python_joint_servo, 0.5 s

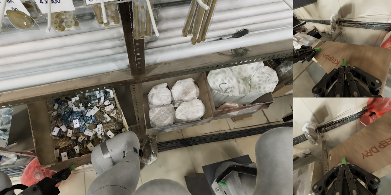R joints -79 -69 143 -105 -106 185 31, 252 133 112, 49 12 -86, 19 95 24, 0. L joints -60 -93 146 -125 -134 201 53, 216 359 113, 50 -61 -62, 14 76 -63, 1. Camera 100 -10 1002, 43 -10 -90, -22 -98 0
right.servo_j([-1.374, -1.199, 2.503, -1.841, -1.849, 3.232, 0.549])
right.gripper.move(0.000)
left.servo_j([-1.043, -1.616, 2.554, -2.190, -2.346, 3.512, 0.922])
left.gripper.move(0.001)

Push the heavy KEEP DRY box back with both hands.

right.servo_j([-1.429, -1.183, 2.502, -1.820, -1.852, 3.243, 0.509])
left.servo_j([-1.107, -1.595, 2.511, -2.198, -2.370, 3.467, 0.885])
left.gripper.move(0.000)
